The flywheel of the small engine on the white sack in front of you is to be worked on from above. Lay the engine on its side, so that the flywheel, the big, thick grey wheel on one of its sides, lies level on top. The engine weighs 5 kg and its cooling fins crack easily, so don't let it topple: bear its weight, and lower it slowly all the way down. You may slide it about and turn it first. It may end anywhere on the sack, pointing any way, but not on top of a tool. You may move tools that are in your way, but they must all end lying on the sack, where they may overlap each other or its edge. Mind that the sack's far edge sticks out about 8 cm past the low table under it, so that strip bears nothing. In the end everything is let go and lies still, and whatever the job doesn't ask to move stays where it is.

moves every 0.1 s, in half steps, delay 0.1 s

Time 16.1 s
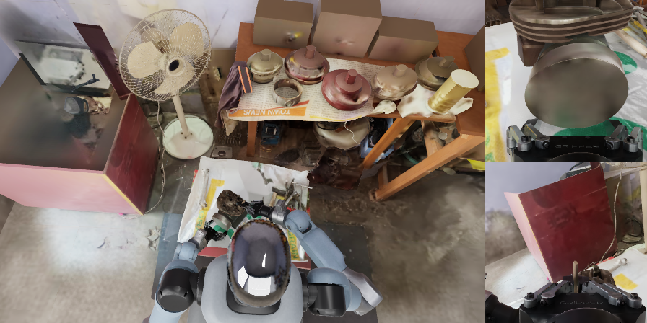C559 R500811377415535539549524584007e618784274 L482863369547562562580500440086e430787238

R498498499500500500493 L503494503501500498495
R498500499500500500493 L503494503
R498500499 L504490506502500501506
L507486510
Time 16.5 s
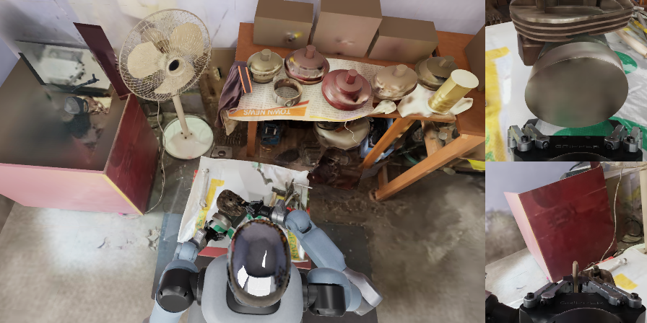C559 R500811377415535539549524584007e618784274 L482864369547562562580500440084e430787238

L510480511
L511476514
R501498503497502501493 L512472516
R504498506495502502493e511492509 L514468517504502495500
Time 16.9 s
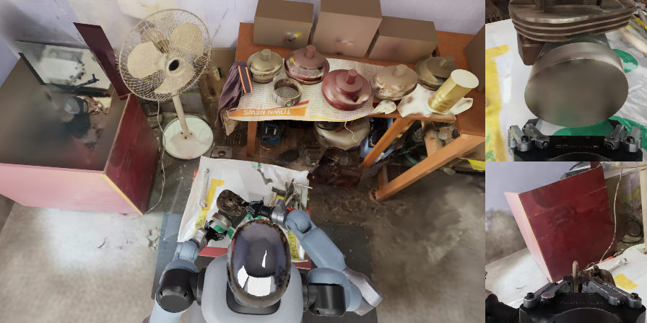C559 R500811377415535539549524584007e618784275 L482864369546564561580499440084e430787238

R510496513491506505493e510490511 L515462520506502496500
R515494520489508506493 L515458520506502496500
R521494527484510506493 L514452522508500497500
R525494533480512506492 L516448524508500497500
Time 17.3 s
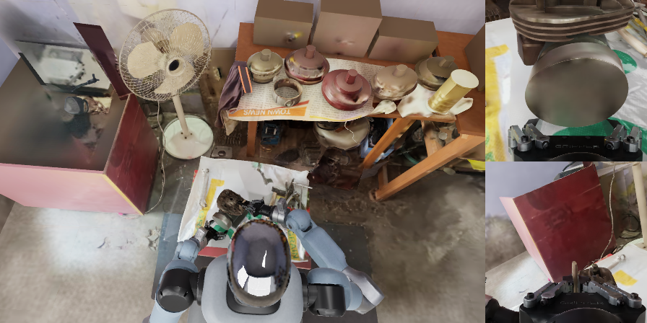C559 R501810379415535540551532580008e619783276 L482862369546565560580499440083e430787239

R531494540477514507492 L517444525508502497500e490500509
R532496542476516509492e510492522 L517442527508502497500e489500510
R534498548474518508492e515486526 L518442528508502497500
R535502548474518508492 L518442528508500497500
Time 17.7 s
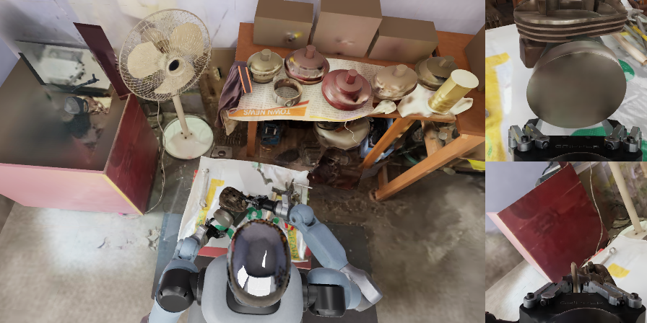C559 R507809387417538542556551565009e618784278 L484857371546565560580499440083e428787239

R537506549472520509491 L519442530508500497500
R541508551469522510491e498498519 L521444531506500496500
R541512551471522511491e507492525 L521446531506500496500
R540516548472520509491 L521448531506502496500
